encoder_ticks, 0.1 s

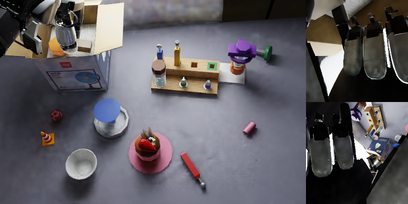R joints 24 -30 23 -43 -72 -54, 354 -277 245, 1 0 -100, -99 -15 -1, 93, tips 34 133 69, 38 10 77, 22 73 5, 37 71 -9, 48 71 -25. L joints 3 -81 108 17 37 49, 600 223 139, -19 -52 -83, 97 1 -23, 26, tips 45 -96 69, 44 -44 73, 22 -72 11, 34 -72 -3, 47 -70 -18. Camera 136 -7 712, 47 7 -88, 1 -100 -8
2325,1707,2306,1560,1226,1438,93,34,133,69,38,10,77,22,73,5,37,71,-9,48,71,-25,2083,1130,3276,2236,2466,2601,26,45,-96,69,44,-44,73,22,-72,11,34,-72,-3,47,-70,-18

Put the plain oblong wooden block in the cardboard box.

2325,1707,2306,1560,1226,1438,93,34,133,69,38,10,77,22,73,5,37,71,-9,48,71,-25,2099,1127,3280,2229,2452,2597,13,45,-96,69,44,-44,73,22,-72,11,34,-72,-3,47,-70,-18
